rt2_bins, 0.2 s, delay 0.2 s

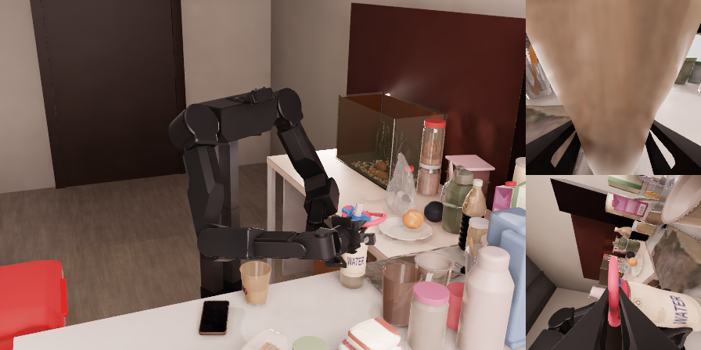R 631 -32 237, 6 100 2, 22 1 -97, 13. L 580 19 81, 94 -33 -1, -33 -94 0, 76. Base. Camera 1376 -1250 896, -64 69 -34, 73 68 0

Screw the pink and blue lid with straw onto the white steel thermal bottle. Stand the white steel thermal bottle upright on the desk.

0 128 128 128 129 128 128 255 128 128 128 128 128 128 71 128 128 128
